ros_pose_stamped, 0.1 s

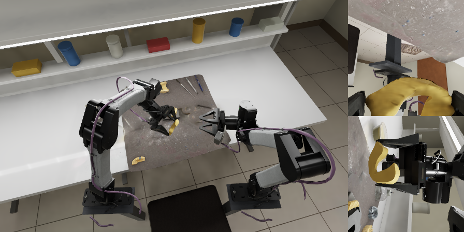R 256 -98 192, 10 99 -9, 3 9 100, 76. L 270 35 138, -37 -61 -70, 86 -50 -1, 73. Camera -146 23 908, 52 0 -85, -3 -100 -1
right_pose: {position: {x: 0.2561, y: -0.0985, z: 0.1918}, orientation: {x: 0.045, y: 0.737, z: 0.674, w: 0.028}}
right_gripper: {position: 0.0759}
left_pose: {position: {x: 0.2702, y: 0.0349, z: 0.1377}, orientation: {x: 0.797, y: 0.461, z: -0.341, w: 0.188}}
left_gripper: {position: 0.0733}

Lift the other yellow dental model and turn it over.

right_pose: {position: {x: 0.2534, y: -0.1002, z: 0.1900}, orientation: {x: 0.043, y: 0.733, z: 0.678, w: 0.024}}
right_gripper: {position: 0.0768}
left_pose: {position: {x: 0.2631, y: 0.0014, z: 0.1654}, orientation: {x: 0.760, y: 0.433, z: -0.418, w: 0.246}}
left_gripper: {position: 0.0580}
